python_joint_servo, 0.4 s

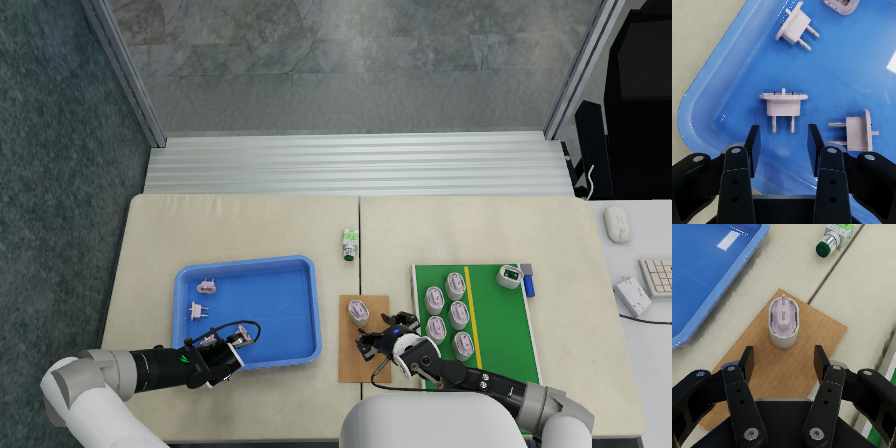R joints -36 -20 71 -94 44 34 42, 422 -27 75, 57 35 -74, 53 -85 0, 60. L joints -73 48 -123 -102 83 44 43, 379 331 53, 42 27 -87, 56 -83 1, 40. Camera 4 50 1266, 50 0 -87, -2 -100 -1
right.servo_j([-0.628, -0.346, 1.238, -1.641, 0.773, 0.598, 0.728])
right.gripper.move(0.060)
left.servo_j([-1.281, 0.837, -2.150, -1.773, 1.445, 0.770, 0.758])
left.gripper.move(0.040)

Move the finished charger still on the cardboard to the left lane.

right.servo_j([-0.678, -0.186, 1.224, -1.308, 0.730, 0.458, 0.620])
right.gripper.move(0.061)
